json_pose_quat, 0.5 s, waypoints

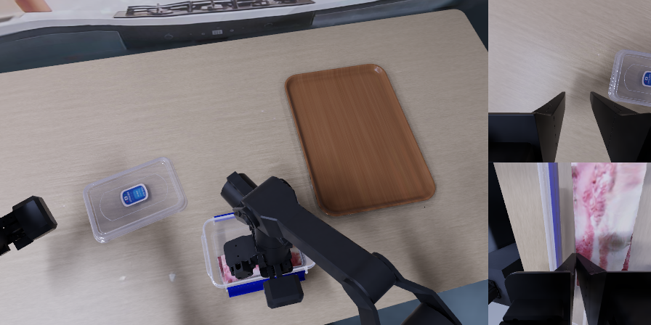R 259 -81 36, -25 -2 -97, 97 -4 -25, 0. L 397 360 141, 29 10 -95, 34 -94 1, 30. Camera 153 8 779, 42 -11 -90, -24 -97 1
{"right": {"position": [0.259, -0.081, 0.036], "rotation": [0.082, -0.714, -0.688, 0.097], "gripper": 0.000}, "left": {"position": [0.397, 0.360, 0.141], "rotation": [0.023, -0.973, -0.172, -0.154], "gripper": 0.030}}

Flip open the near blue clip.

{"right": {"position": [0.274, -0.081, 0.038], "rotation": [0.080, -0.715, -0.687, 0.098], "gripper": 0.032}, "left": {"position": [0.397, 0.359, 0.141], "rotation": [0.022, -0.973, -0.171, -0.154]}}
